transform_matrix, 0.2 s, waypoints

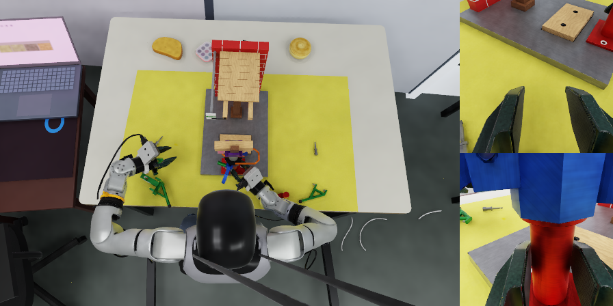R 262 -19 57, 73 69 0, 69 -73 1, 28. L 286 181 78, 46 -78 -43, -86 -51 1, 34. Camera -5 0 1024, 30 -1 -96, 0 -100 1
right matrix: -0.006 0.686 0.727 0.262 0.009 -0.727 0.686 -0.019 1.000 0.011 -0.001 0.057; gripper: 0.028
left matrix: 0.229 -0.860 0.457 0.286 -0.363 -0.511 -0.779 0.181 0.903 0.012 -0.429 0.078; gripper: 0.034

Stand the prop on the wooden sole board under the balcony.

right matrix: -0.015 0.684 0.729 0.262 -0.008 -0.730 0.684 -0.019 1.000 0.004 0.016 0.074; gripper: 0.000
left matrix: 0.229 -0.860 0.456 0.286 -0.365 -0.510 -0.779 0.181 0.902 0.012 -0.431 0.078; gripper: 0.033
